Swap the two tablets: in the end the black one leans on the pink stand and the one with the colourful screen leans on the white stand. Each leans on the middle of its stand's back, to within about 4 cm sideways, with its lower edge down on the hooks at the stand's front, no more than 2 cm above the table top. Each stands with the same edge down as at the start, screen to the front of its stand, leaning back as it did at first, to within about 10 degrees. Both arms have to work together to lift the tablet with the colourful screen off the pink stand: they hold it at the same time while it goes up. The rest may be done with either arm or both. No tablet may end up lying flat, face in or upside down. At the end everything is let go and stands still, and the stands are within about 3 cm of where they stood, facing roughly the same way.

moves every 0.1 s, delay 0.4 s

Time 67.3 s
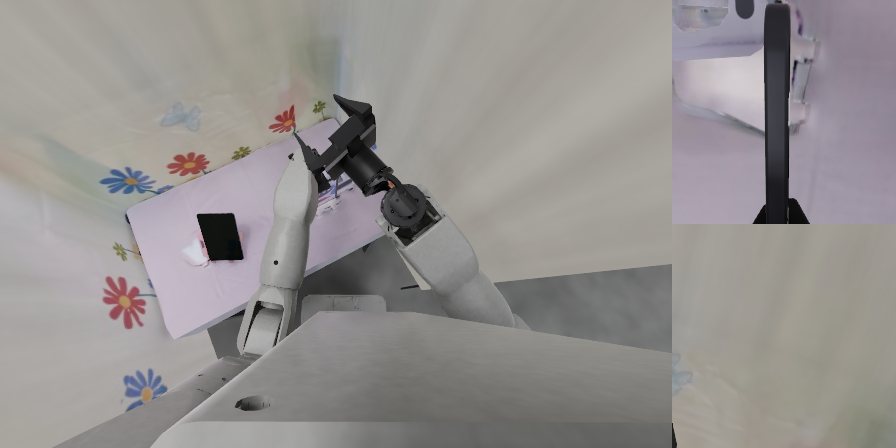C573 R491584326435491575574471561090e591644217 L488688343511599512549505413006e469645230 E500572

L525496521498500498495
L521496517498500498495e505490521
L512498509e499494513
L509498507
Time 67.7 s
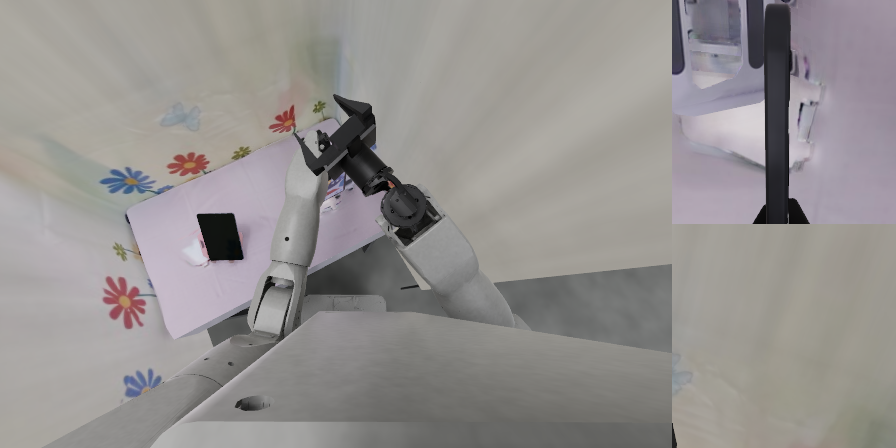C573 R491584326435491575574471561090e591644217 L496689353514599508550500414006e474641241 E500572

L507499507499499499495
L509500507
L509498506
L511497505499500499495
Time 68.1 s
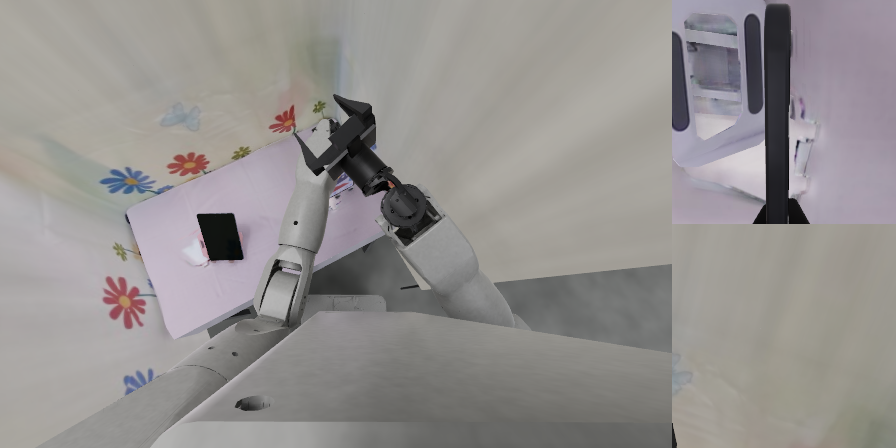C573 R491584326435491575574471561090e591644217 L504688358516599506550498413006e477638249 E500572

L510498505e499495510
L508498505498500499495e498495510
L507498505
L503498504
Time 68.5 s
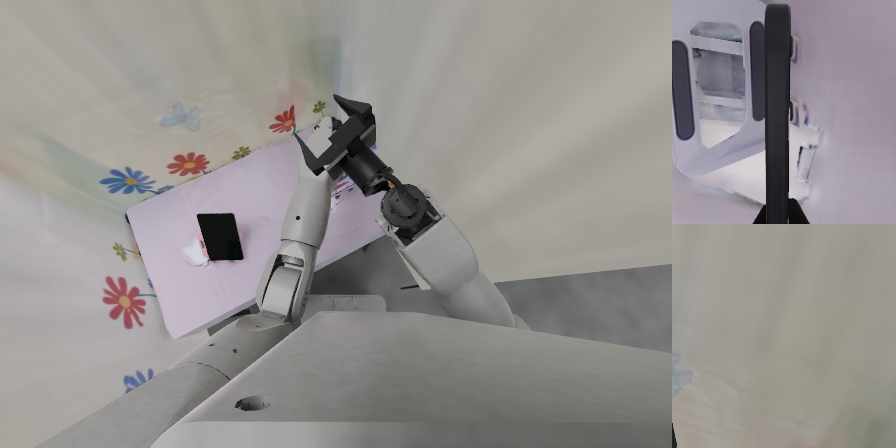C573 R491584326435491575574471561090e591644217 L506688361516599506551497414006e478637251 E500572

L501499502
L502499500
L502499500
L502498500
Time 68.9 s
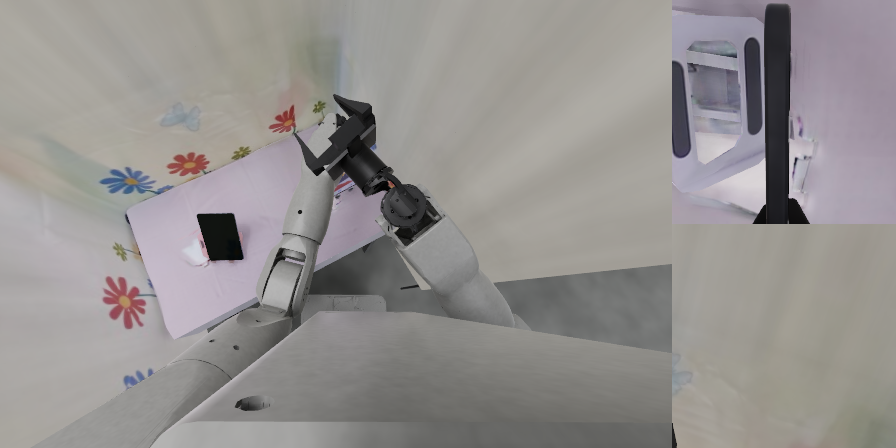C573 R491584326435491575574471561090e591644217 L509688362516599504550495414006e479636254 E500572

L502499500
L501498501
hold
hold
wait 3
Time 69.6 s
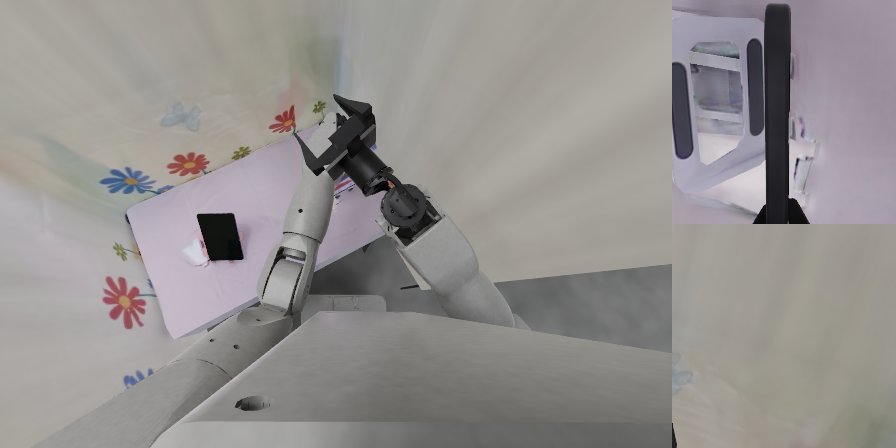C573 R491584326435491575574471561090e591644217 L509688363516599504551495414006e479636254 E500572

L501506499
L502512499
L502515498
L503515497501501500495
L503512498
L502512497
L501508498500500501495
L500506499e495501499
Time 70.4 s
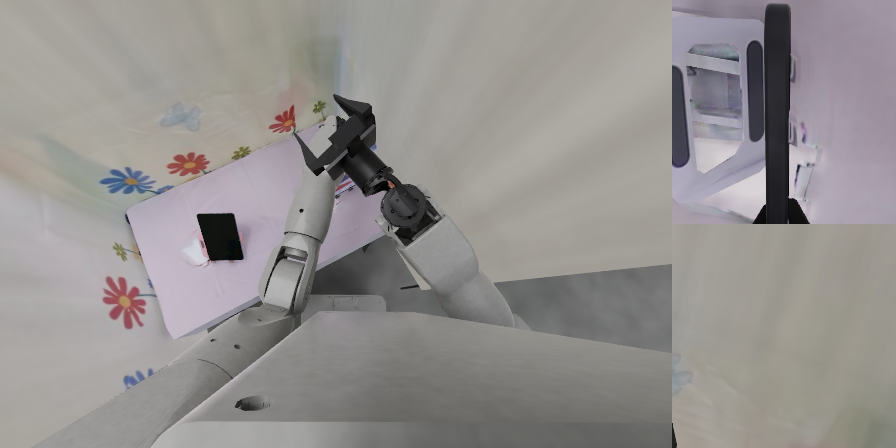C573 R491584326435491575574471561090e591644217 L509692363516599505551496414006e480635254 E500572

L500505498501500501514e493501499
L499504499
L496503501501501501519
L495504502501501502510
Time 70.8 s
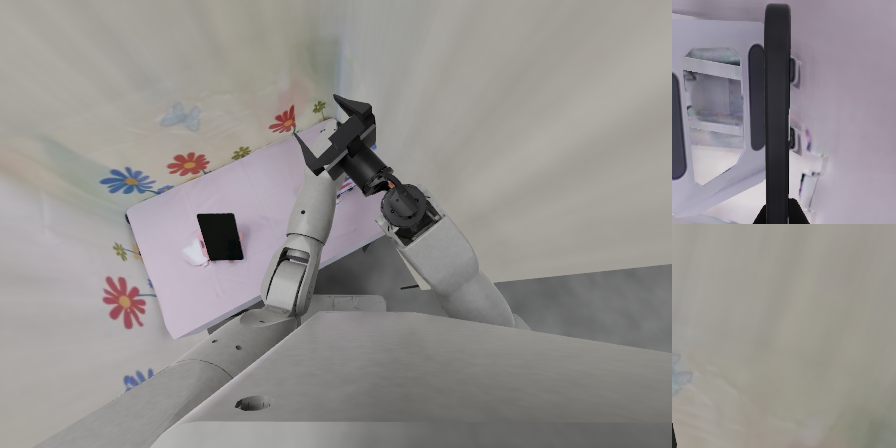C573 R491584326435491575574471561090e591644217 L510696363516599506551497414006e481635254 E500572

L493505505501500502522
L492506507501500502518
L491509509502501502527
L489510512503500503519
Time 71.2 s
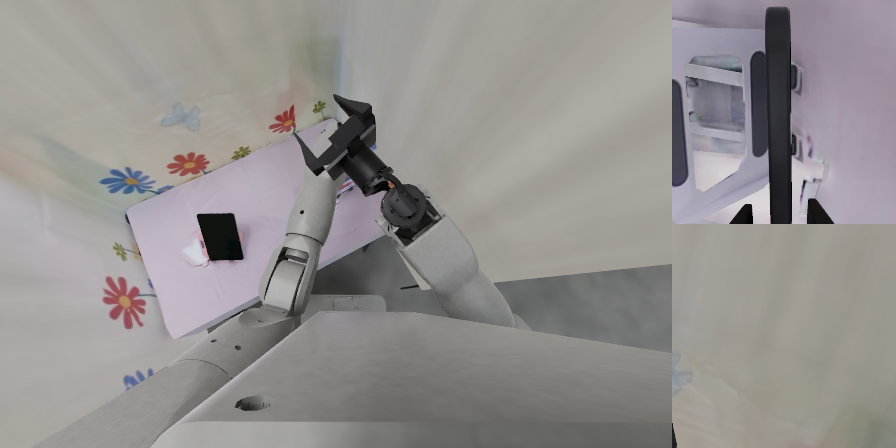C573 R491584326435491575574471561090e591644217 L510696364516598508551499414024e480635254 E500572

L488513513503500503526
L488514513503501503517
L488515513503501503521e493495510
L488516514504500503514e493494511
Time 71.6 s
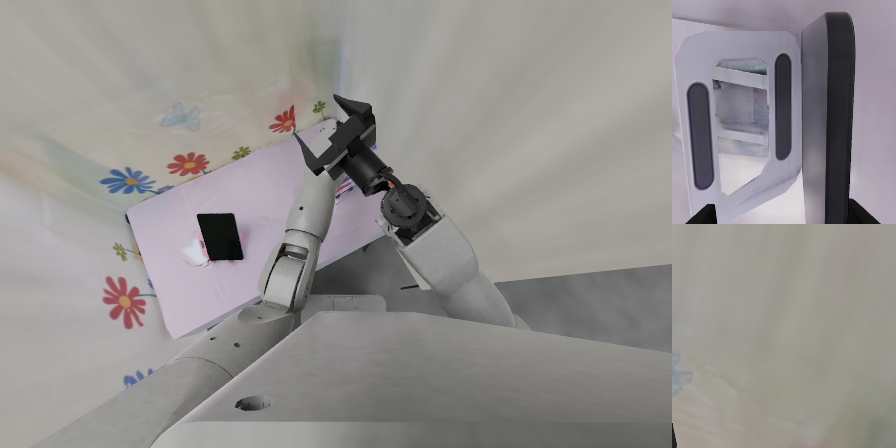C573 R491584326435491575574471561090e591644217 L508697368514598511551503414055e480634256 E500572

L485516515503500503509
L483515516502500504500
L485513517502500503500
L486510518502501502500
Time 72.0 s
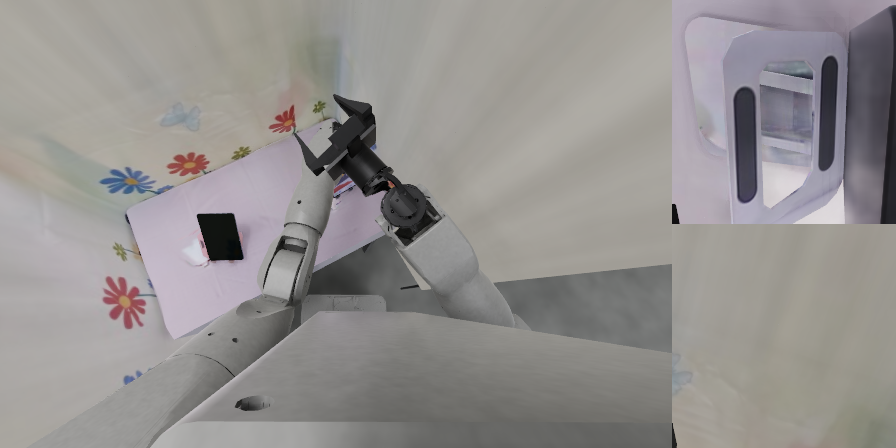C573 R491584326435491575574471561090e591644217 L505702375512598517551509414084e479632260 E500572

L490508513501501501500e492491514
L492506508501500501500e491494510
L492500503502500503500
L492495499501500503500
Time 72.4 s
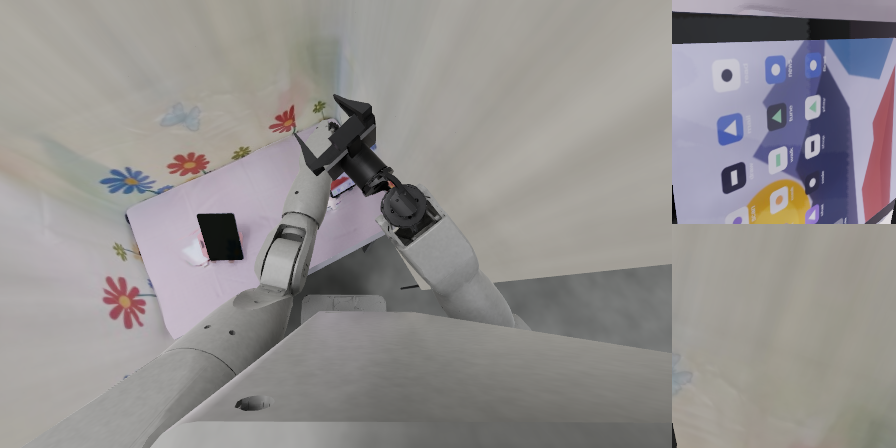C573 R491584326435491575574471561090e591644217 L499707382507597522550515415090e478629266 E500572

L496485495501500502500
L499478494
L499470493501501502500
L498466492
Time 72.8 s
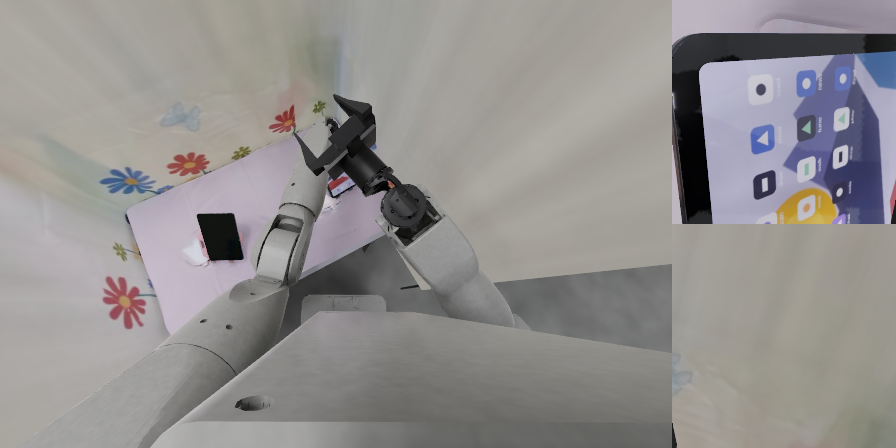C573 R491584326435491575574471561090e591644217 L498706386507597524551517416090e477627269 E500572

L496480494
L495496497
L495506496
L496507495
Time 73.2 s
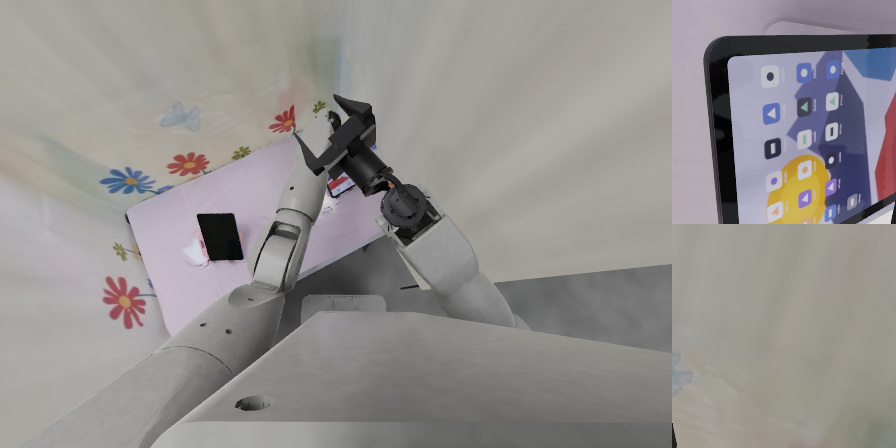C573 R491584326435491575574471561090e591644217 L499695385506597525550518415090e474630266 E500572

L496506496
L496506496
L497505496
L498502498
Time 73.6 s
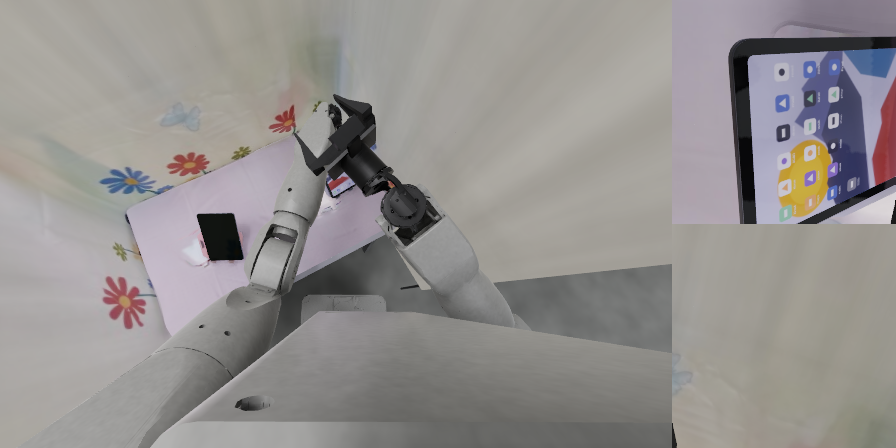C573 R491584326435491575574471561090e591644217 L499690385506596526550520416090e473631265 E500572

hold
hold
hold
hold
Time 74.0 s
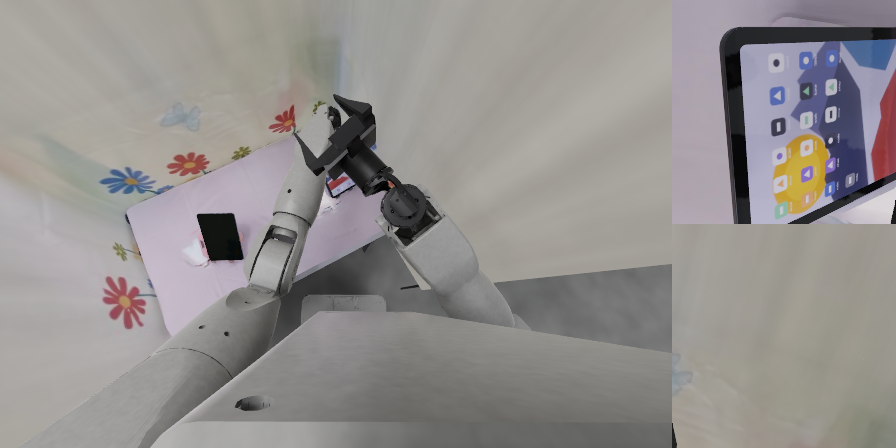C573 R491584326435491575574471561090e591644217 L498691384505597525550519415090e472631265 E500572

hold
hold
hold
hold
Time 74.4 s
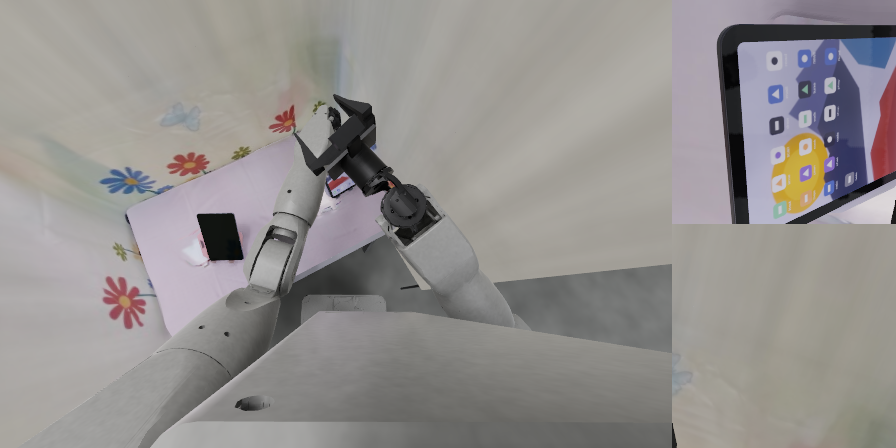C573 R491584326435491575574471561090e591644217 L498692384505597525550519415090e472631264 E500572

hold
hold
hold
hold
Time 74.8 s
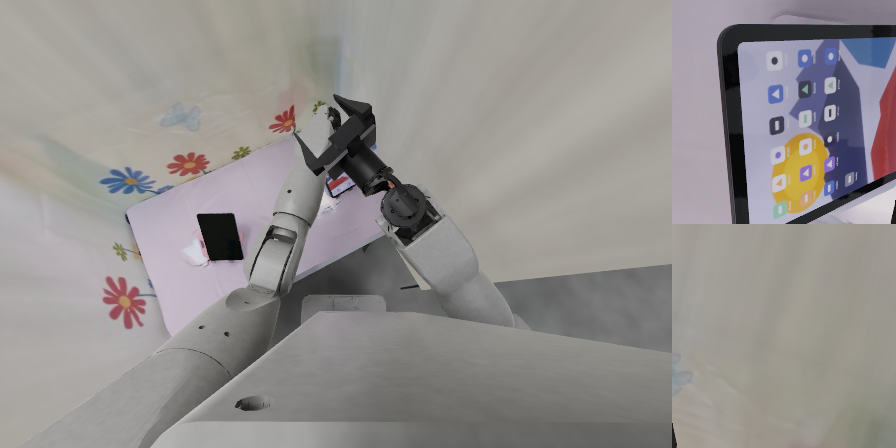C573 R491584326435491575574471561090e591644217 L498692384505597525550519415090e472631264 E500572

hold
hold
hold
hold
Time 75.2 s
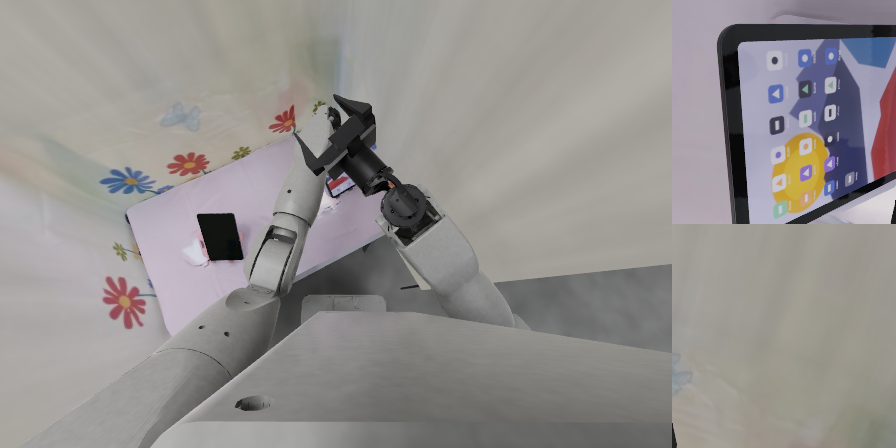C573 R491584326435491575574471561090e591644217 L498692384505597525550519415090e472631264 E500572

done
